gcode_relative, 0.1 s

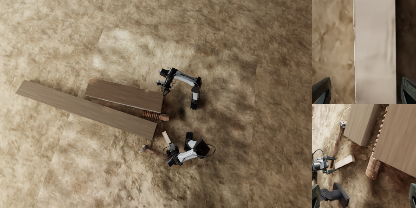R 379 -184 268, 21 80 -57, 27 -60 -75, 98. L 179 339 44, 25 -27 -93, -79 -61 -4, 77. Camera 379 164 1339, 4 -20 -98, -98 -21 0

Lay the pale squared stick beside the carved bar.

T1 G91 G1 X0.0 Y0.0 Z0.0 A0.0 B0.0 C0.0 S98.2
T2 G91 G1 X0.0 Y-0.6 Z-0.6 A0.0 B0.0 C0.0 S76.6
